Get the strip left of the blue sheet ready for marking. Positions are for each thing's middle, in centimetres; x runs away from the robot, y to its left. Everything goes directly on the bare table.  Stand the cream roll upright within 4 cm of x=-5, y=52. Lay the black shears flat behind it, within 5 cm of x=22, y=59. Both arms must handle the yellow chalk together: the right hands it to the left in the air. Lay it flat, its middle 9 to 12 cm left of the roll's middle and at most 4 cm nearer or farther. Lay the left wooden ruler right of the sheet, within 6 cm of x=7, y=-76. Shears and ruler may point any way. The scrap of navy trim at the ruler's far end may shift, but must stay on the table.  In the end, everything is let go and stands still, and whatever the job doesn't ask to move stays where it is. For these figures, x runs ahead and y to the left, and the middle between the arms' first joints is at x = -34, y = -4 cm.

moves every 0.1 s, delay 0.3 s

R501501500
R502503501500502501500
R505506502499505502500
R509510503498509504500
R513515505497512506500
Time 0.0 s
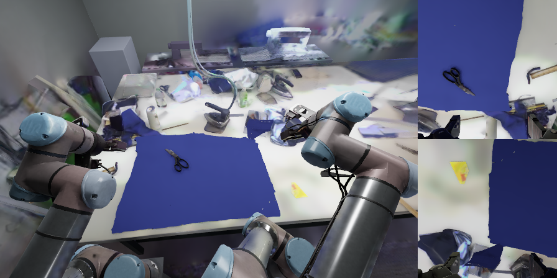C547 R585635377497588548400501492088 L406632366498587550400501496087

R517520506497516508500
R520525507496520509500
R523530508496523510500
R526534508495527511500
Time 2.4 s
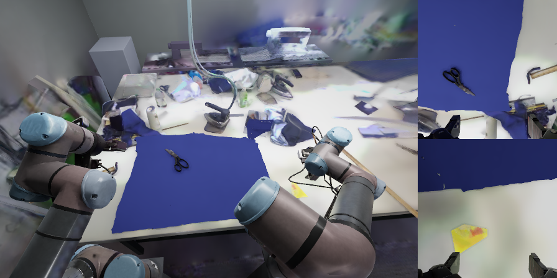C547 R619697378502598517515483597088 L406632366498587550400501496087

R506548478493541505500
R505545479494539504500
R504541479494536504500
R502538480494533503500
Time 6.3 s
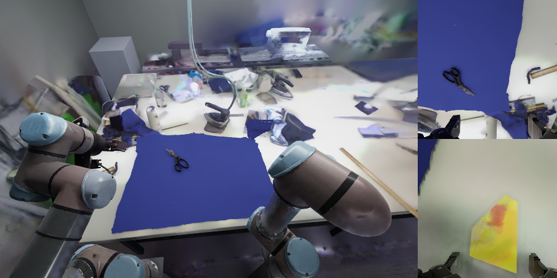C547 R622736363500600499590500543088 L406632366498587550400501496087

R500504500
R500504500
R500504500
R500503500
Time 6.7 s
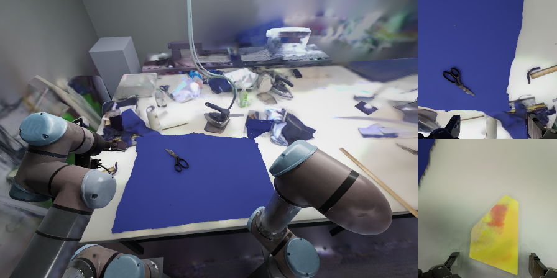C547 R622737363500600499590500543088 L406632366498587550400501496087

R500502500
hold
hold
hold
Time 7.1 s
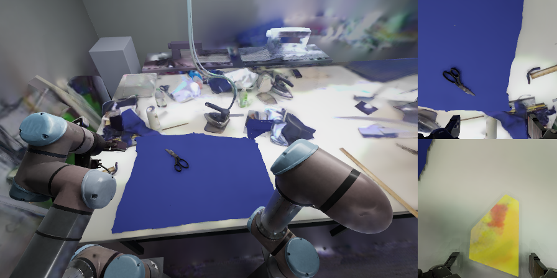C547 R622738363500600499591500542088 L406632366498587550400501496087

hold
R500500500500500500481
R500500500500500500481
R500500500500500500481
hold
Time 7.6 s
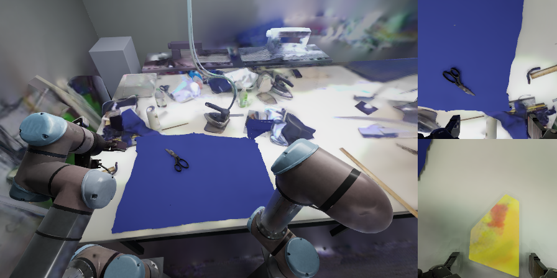C547 R622738363500600499591500542088 L406632366498587550400501496087

R500500500500500500492
hold
hold
hold
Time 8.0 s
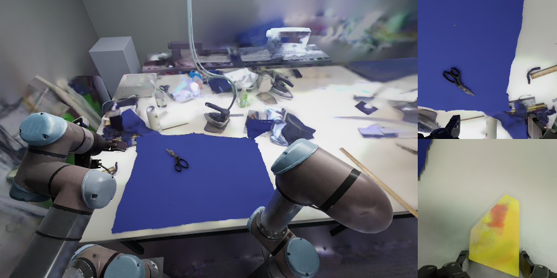C547 R622738363500600499591500542069 L406632366498587550400501496087

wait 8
R500500500500500500489
R500500500500500500489
R500500500500500500489
hold
R499498499500500500492
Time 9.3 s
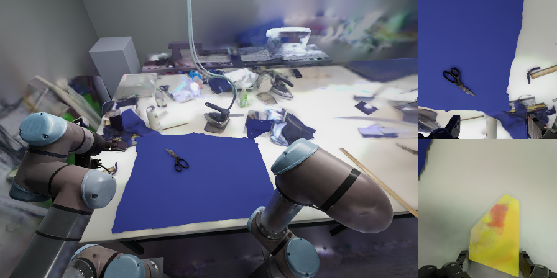C547 R622738363500600499591500542069 L406632366498587550400501496087

R500500500500500500493
R500500500500500500494
R500500500500500500494
hold
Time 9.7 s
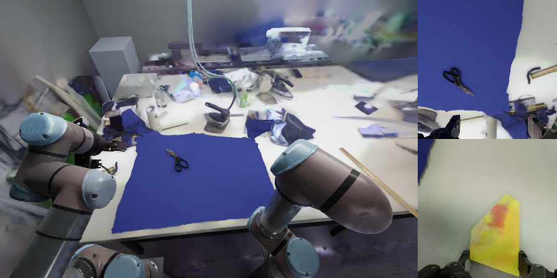C547 R622737363500600499591500542064 L406632366498587550400501496087

R500494500
R501488500
R501488500
R502484501
R502482501
R502485501
R502488501
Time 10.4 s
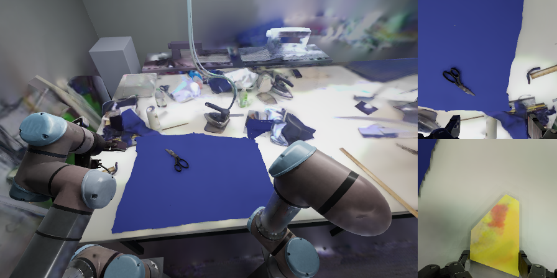C547 R621736362500600499591501542064 L406632366498587550400501496087

R502492501
R501495501
R501497501
R501498501
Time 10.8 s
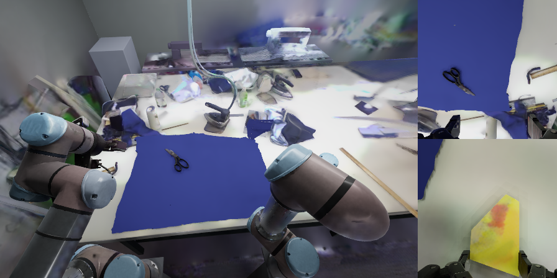C547 R622733362500600499591501542064 L406632366498587550400501496087

R501498501
hold
hold
hold
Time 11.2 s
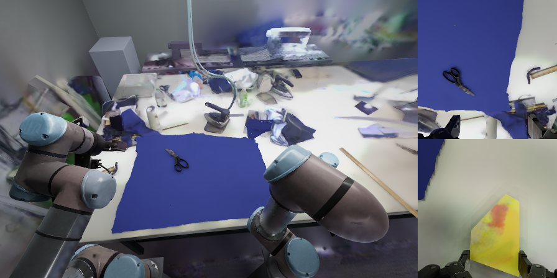C547 R622732363500600499591501542064 L406632366498587550400501496087

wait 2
R497499504501499500490
R489495517503497500490
R475487536506494500490
R457477558509491500490
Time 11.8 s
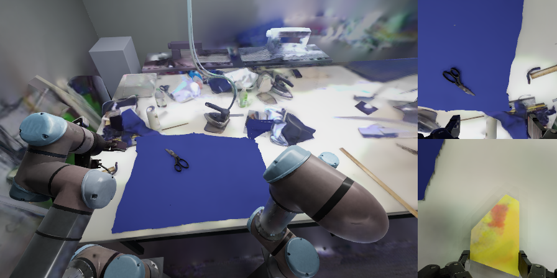C547 R622731363500600499591500542064 L406632366498587550400501496087

R433467578512487501490
R405457592515484503490
R418464574512486503490
R395457577513484505490
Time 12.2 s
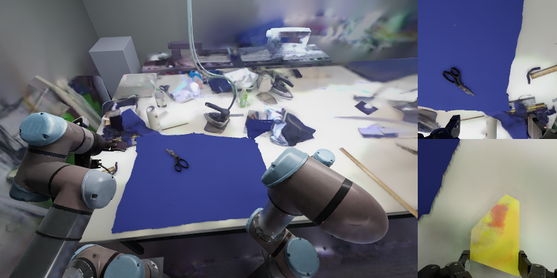C547 R617729370500600503589498546064 L406632366498587550400501496087

R419468554510488504490
R392458557511485506490
R363449554512482509490
R384457542510485508490
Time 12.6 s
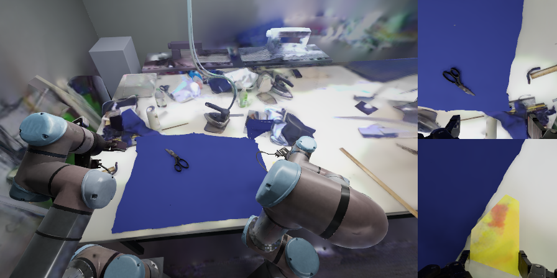C547 R595720389496599514582495556064 L406632366498587550400501496087

R359448535511482510490
R394461521508487508490
R371453513508484510490
R402464506505488508490
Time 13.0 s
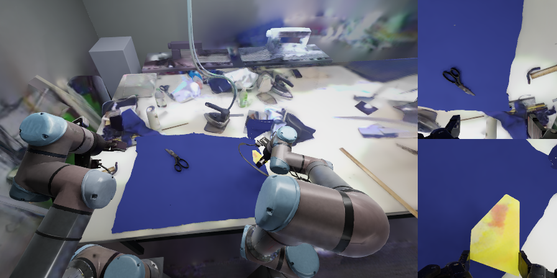C547 R568709401488597522575494566064 L406632366498587550400501496087

R381457497505485510490
R370452487505484512490
R394461487504487510490
R393460479503487510490
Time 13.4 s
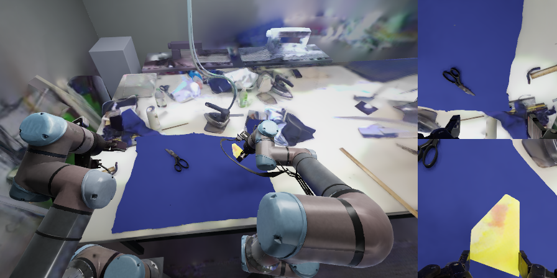C547 R540699405478594526567495574064 L406632366498587550400501496087

R405464476502488509490
R423470477502490508490
R445478483501493506490
R467487488501496504490
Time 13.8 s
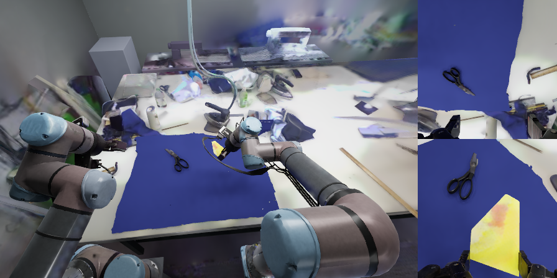C547 R512689401467591526558498582064 L406632366498587550400501496087

R482493494
R492496497
R496498499
R498499500
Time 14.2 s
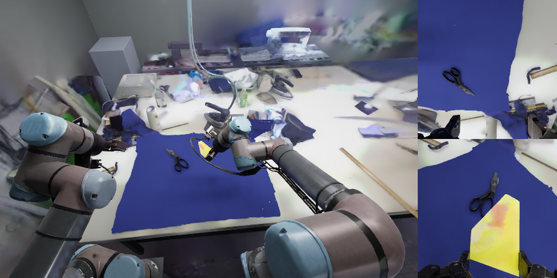C547 R498683396461589524552500585064 L406632366498587550400501496087

hold
hold
hold
hold
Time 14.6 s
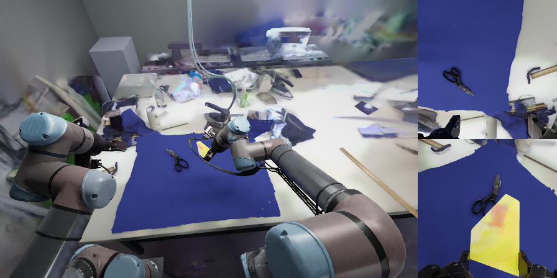C547 R496683395460588524552500586064 L406632366498587550400501496087

hold
L503501502499499499500
L511503507497498496500
L524507514493496492500
L540512523489493487500
L556517531484489482500
L571524538479485478500
L585530543474481476500
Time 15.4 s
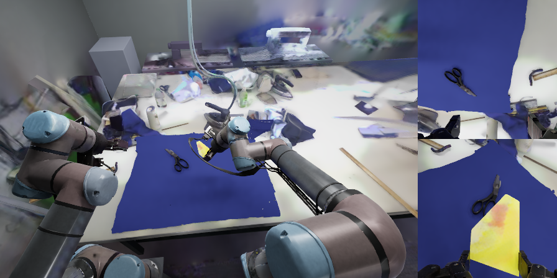C547 R496682395460588524552500586064 L408633367500588548400503494087

L596536546469478475500
L605542547465474475500
L610547546461472477500
L613551544458470479500
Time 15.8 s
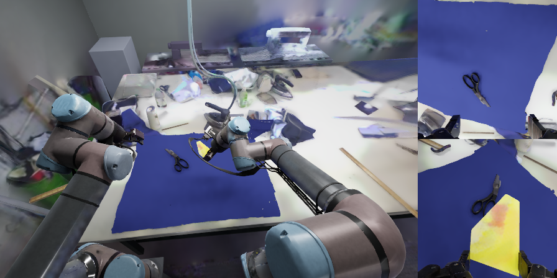C547 R496682395460588524552500586064 L423638376511593535404519481087

L587540532467477485500
L585542529466476488500
L583543526466476490500
L585546525464475492500
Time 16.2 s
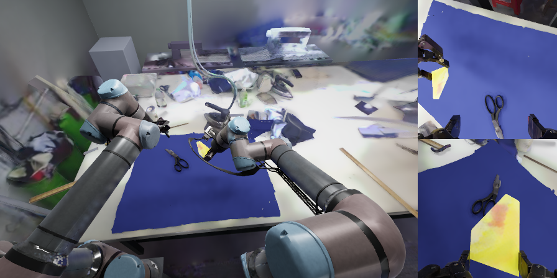C547 R496683395460588524552500586064 L448649388526596510416528454087

L584548523464475493500
L577545519467477495500
L564539515472481497500
L548529510479486499500
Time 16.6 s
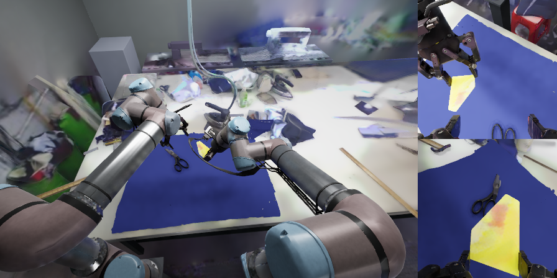C547 R496683395460588524552500586064 L468659396536593490430520431087

L531519506486491499500
L518511503492495500500
L510506502496498500500
L505503501
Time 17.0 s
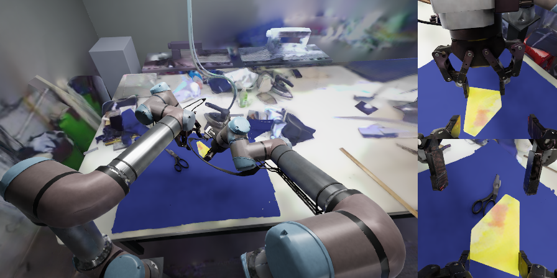C547 R496683395460588524552500586064 L483669400543587475443504418087

L503502501
hold
hold
hold
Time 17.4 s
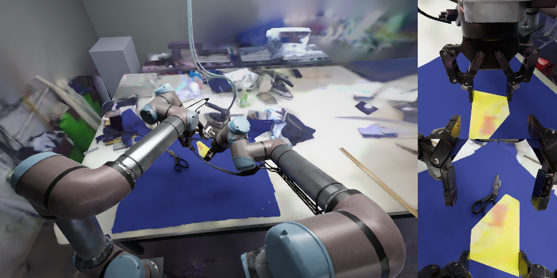C547 R496683395460588524552500586064 L486671401544585472446500416087

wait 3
R498494501
R495489502
R492484504
R491482505
R491481505
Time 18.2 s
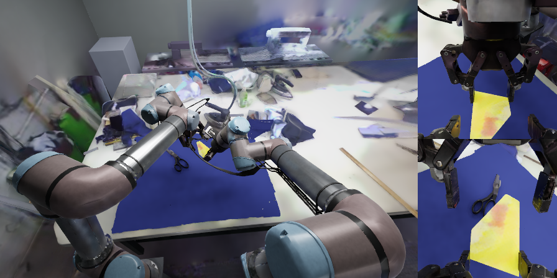C547 R496682395460588524552500586064 L487671401544585472446500416087

R490480505
R490480506
R492484505
R494488504
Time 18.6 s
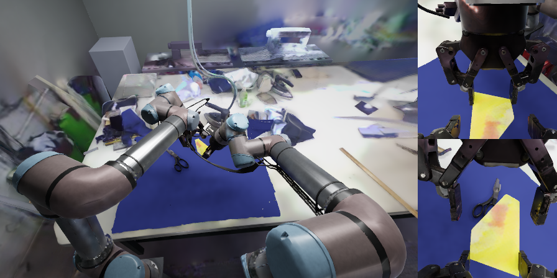C547 R494678396460588524552500586064 L487671401544585472446500416087

R496493502
R498496501
hold
hold
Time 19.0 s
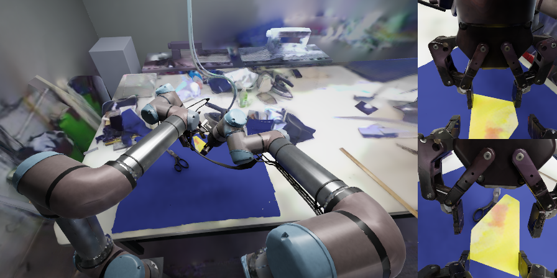C547 R492674397460588524552500586064 L487671401544585472446500416087

hold
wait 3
L500500500500500500460
L500500500500500500460
L500500500500500500460
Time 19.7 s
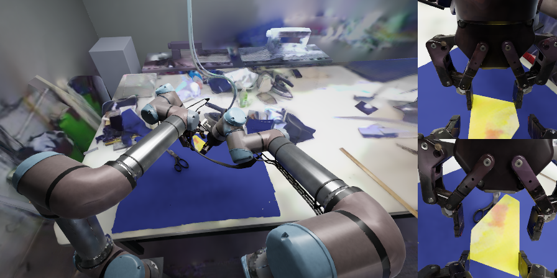C547 R492673397460588524552500586064 L487671401544585472446500416087

hold
L500500500500500500460
L500500500500500500460
L500500500500500500460
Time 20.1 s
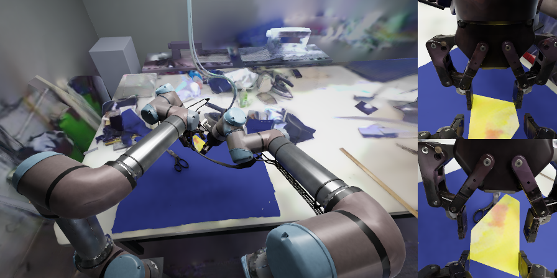C547 R492673397460588524552500586064 L487671401544585472446500416071

L500500500500500500460
hold
hold
hold
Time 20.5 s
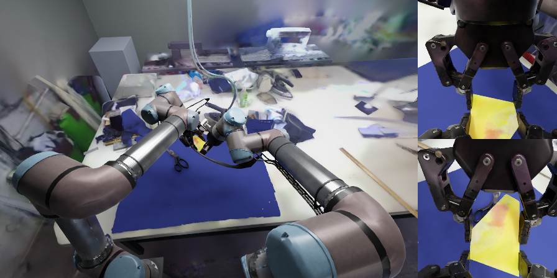C547 R492674398460588524552500586064 L487671401544585472446500416062

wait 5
R500500500500500499514
R501500500500500499511
R505496497500500499511
R508492495500500500511
R511489493500500500507
R514486492
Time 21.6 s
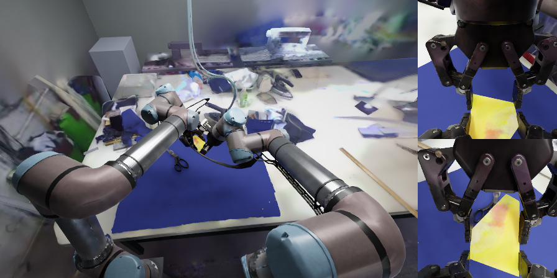C547 R492674397460588524552500586066 L487671401544585472446500416062

R515485491
R514487492
R511490494
R507494496
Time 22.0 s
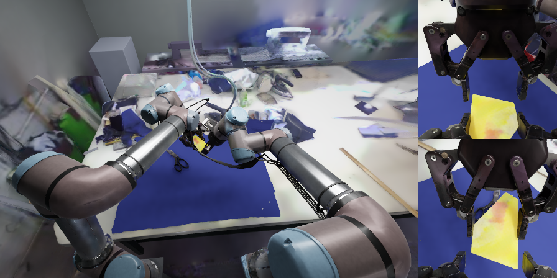C547 R494671396460588524552500586075 L487671401544585472446500416062

R504497498
R502498499
hold
hold
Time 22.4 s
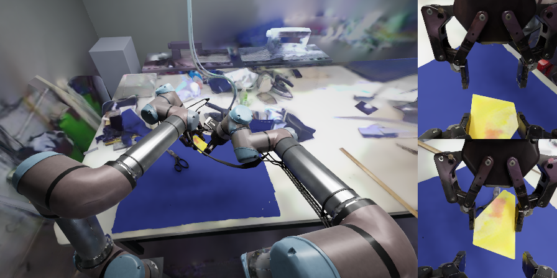C547 R496669394460588524552500586075 L487671401544585472446500416062

hold
L496502501
L486507505500501501490
L470516510501502503490
L449528515502504505490
L427540519502506507490
L405551521502508508490
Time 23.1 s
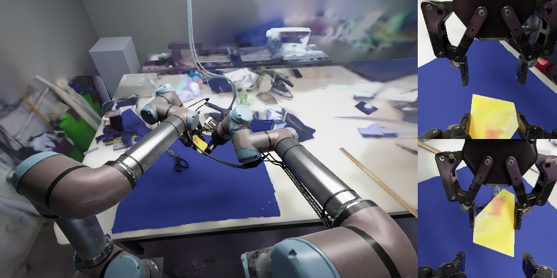C547 R497668394460588524552500586075 L486671401544585472446500416062

L383559518500510509490
L404548513500509507490
L391552507498511508490
L377556499497513508490
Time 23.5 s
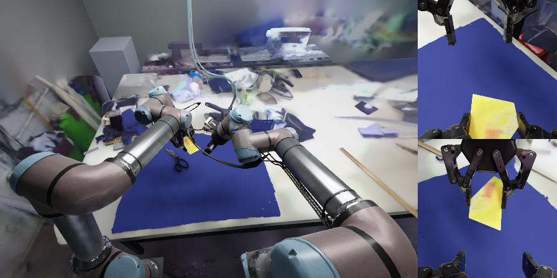C547 R497668394460588524552500586075 L470679405538588472442499418062

L399545497497511506490
L382551488495513506490
L368554476492515505490
L392544478493513504490
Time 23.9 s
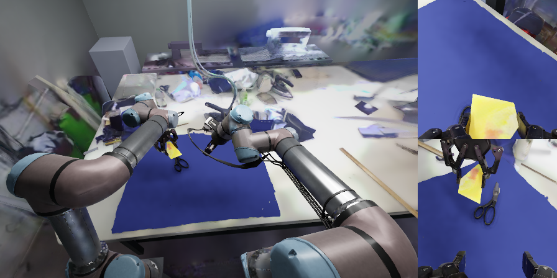C547 R497668394460588524552500586075 L444692407530590468435494424062

L377547466491515502490
L368548453488517500490
L394538459490514499490
L384540445488516497490
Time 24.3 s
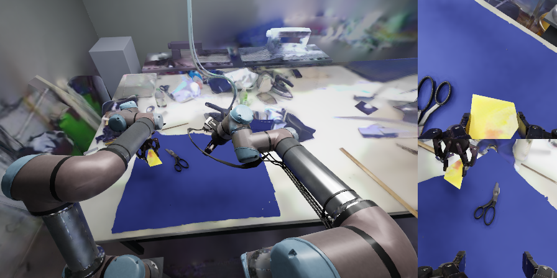C547 R497668394460588524552500586075 L416703403522590461428488432062

L379540433486517495490
L404532443488514495490
L398532431486515492490
L399531422485515490490
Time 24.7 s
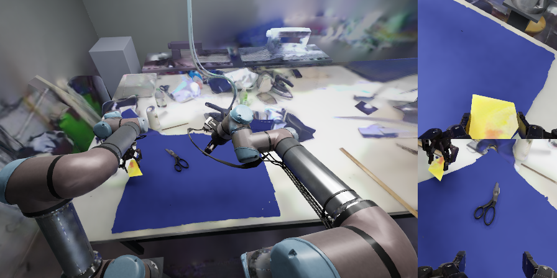C547 R497668394460588524552500586075 L388713392517586452420483443062

L421524436488512491490
L419524427487513489490
L423522422487513487490
L424521416486513485490
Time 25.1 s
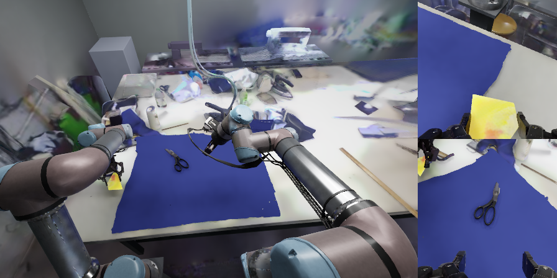C547 R497668394460588524552500586075 L363721376515579441412483455062

L429519415486513483490
L439517422488511484490
L451513434490509486490
L465510450493506489490
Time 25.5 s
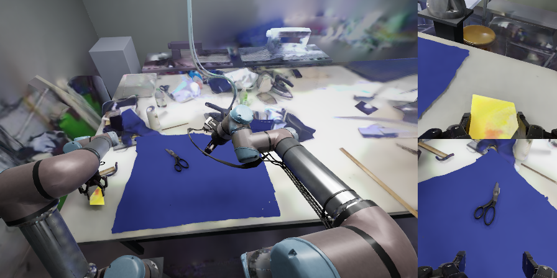C547 R497668394460588524552500586075 L345726357515571432406488467062

L478506467495504493490
L488504480497502495490
L494503489498501497490
L498502494
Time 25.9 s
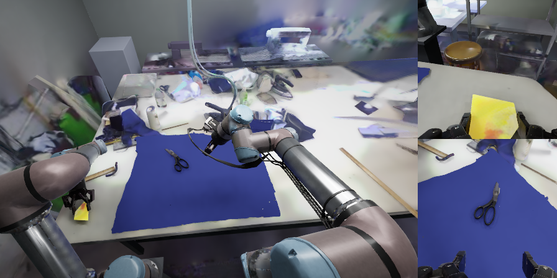C547 R497668394460588524552500586075 L333729341518564425403497475062

L499502497
L500501498
hold
hold
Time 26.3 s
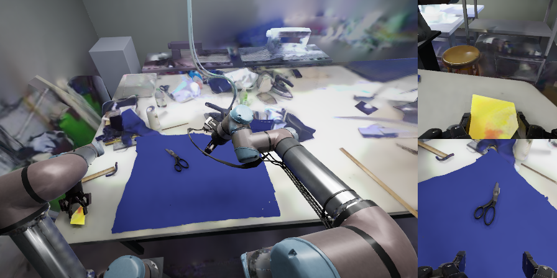C547 R497668394460588524552500586075 L331730337519562424403500476062

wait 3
L500501500
L500503500
L500504500
L500505500
L500505500
L500505500
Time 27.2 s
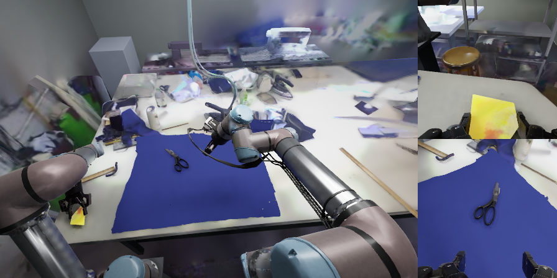C547 R497668394460588524552500586075 L331730337519561423403500476062

L500505500
L500505500
L500505500
L500504499
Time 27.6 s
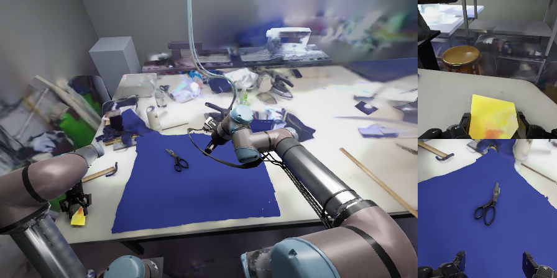C547 R497668394460588524552500586075 L331732337519561423403500476062

L500504499
L500504499
L500505499
L501505499
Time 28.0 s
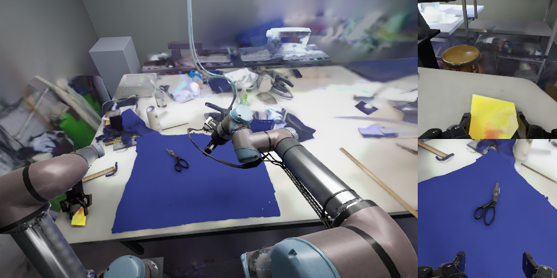C547 R497668394460588524552500586075 L331733337519561423403500476062

L501504499
L501502499
L501501500
L500501500
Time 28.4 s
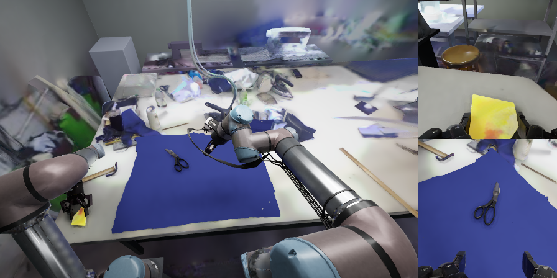C547 R497668394460588524552500586075 L331734337519561423403500476062

hold
L500500500500500501525
L500499500500500501525
L500493502500500500525
L499487505500500500525
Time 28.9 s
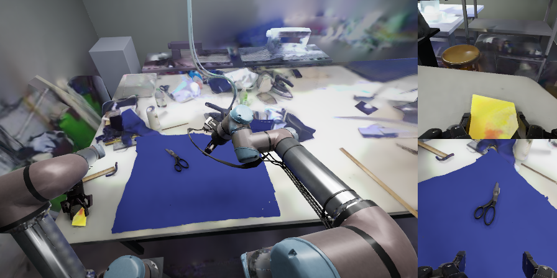C547 R497668394460588524552500586075 L331734337519561423403500476062

L499482507500500500525
L498483508500500500510
L498482508
L498480508
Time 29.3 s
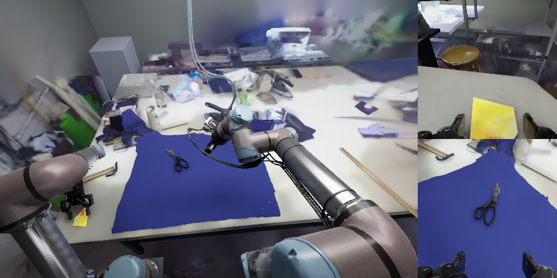C547 R497668394460588524552500586075 L331734337519561423403500476077

L498478509
L498476510
L498476510
L499477510
